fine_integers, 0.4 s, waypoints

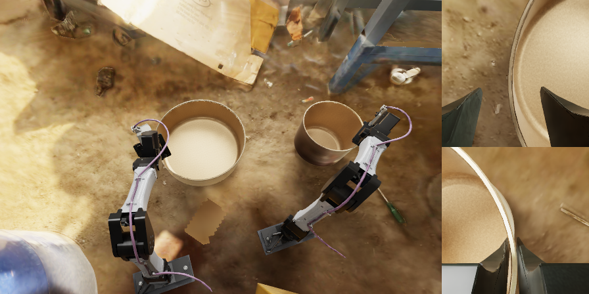R 248 -677 205, 34 -54 -77, -83 -55 2, 7. L 475 175 172, 68 9 -73, 16 -99 3, 68. Camera 15 24 1114, 39 -12 -91, -30 -95 0
24798,-67707,20508,23671,-12570,8309,738,47546,17537,17222,-28809,-2486,-11509,6839

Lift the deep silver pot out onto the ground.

25011,-67610,20008,23793,-12597,8767,0,47474,17444,16237,-28759,-2586,-11394,6786
